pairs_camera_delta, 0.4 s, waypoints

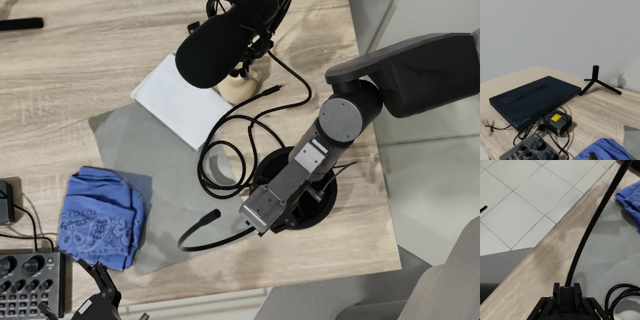R 29 98 926, -43 63 65, -71 -68 18, 18. L -239 178 824, -73 -53 43, 65 -73 20, 70. Camera 982, 0 -26 -97

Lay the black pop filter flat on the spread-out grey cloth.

R: position x=-67 y=-40 z=+11 rotation rx=-0.4 ry=+7.1 rz=+27.4 grip=-18
